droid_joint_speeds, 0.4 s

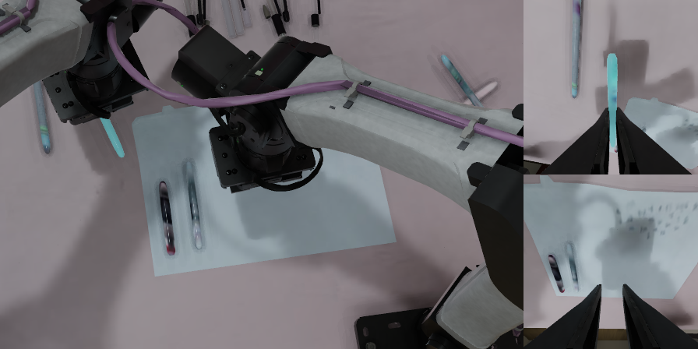R joints 42 100 62 -54 1 37, 214 -116 71, -1 -3 -100, 10 -99 3, 27. L joints -40 124 94 -61 -3 -59, 316 55 63, 2 4 -100, 32 -95 -3, 7. Camera -1 2 851, 26 -15 -95, -14 -98 12

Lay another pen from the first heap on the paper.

[-0.38, -0.18, -0.19, 0.05, -0.01, -0.49, 0.69, -0.15, 0.04, 0.05, -0.02, 0.02, -0.05, 1.00]
